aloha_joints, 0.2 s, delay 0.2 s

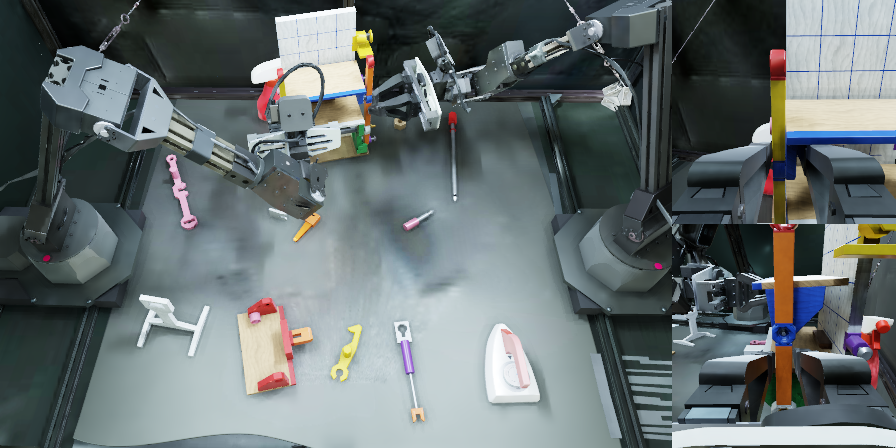R joints -57 30 24 107 78 -146, 261 -45 141, -23 97 0, 97 23 1, 14. L joints 2 30 16 82 97 -135, 224 107 177, 98 21 0, 21 -98 -1, 17. Camera -428 0 810, 54 2 -84, 2 -100 -1
[0.032, 0.516, 0.272, 1.429, 1.696, -2.357, 0.29, -0.989, 0.519, 0.417, 1.865, 1.355, -2.553, 0.22]

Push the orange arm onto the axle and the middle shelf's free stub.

[0.032, 0.516, 0.272, 1.429, 1.696, -2.359, 0.00, -0.972, 0.523, 0.407, 1.879, 1.347, -2.549, 0.00]
